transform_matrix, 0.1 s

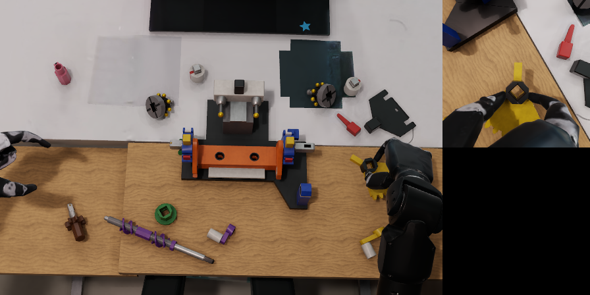R 501 -249 52, 9 37 -92, 90 -42 -9, 26, tips 10 92 162, 10 141 177, -5 101 117, -19 108 113, -38 117 111. L 400 315 183, -7 -82 -57, 98 -17 13, 60, tips 9 92 160, 11 172 162, 26 112 111, 34 109 111, 57 108 108. Camera 119 -9 1117, 35 3 -94, 10 -100 0
right matrix: 0.422 0.903 0.086 0.501 0.826 -0.422 0.374 -0.249 0.374 -0.087 -0.923 0.052; gripper: 0.026; thumb: 0.010 0.092 0.162; index: 0.010 0.141 0.177; middle: -0.005 0.101 0.117; ring: -0.019 0.108 0.113; little: -0.038 0.117 0.111
left matrix: 0.205 0.977 -0.065 0.400 0.544 -0.169 -0.822 0.315 -0.814 0.133 -0.566 0.183; gripper: 0.060; thumb: 0.009 0.092 0.160; index: 0.011 0.172 0.162; middle: 0.026 0.112 0.111; ring: 0.034 0.109 0.111; little: 0.057 0.108 0.108

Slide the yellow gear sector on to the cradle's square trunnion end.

right matrix: 0.314 0.944 -0.099 0.507 0.785 -0.199 0.586 -0.254 0.534 -0.262 -0.804 0.083; gripper: 0.009; index: 0.010 0.142 0.177
left matrix: 0.205 0.977 -0.064 0.400 0.544 -0.168 -0.822 0.315 -0.814 0.134 -0.566 0.183; gripper: 0.064; thumb: 0.009 0.093 0.160; index: 0.011 0.171 0.162; middle: 0.026 0.113 0.111
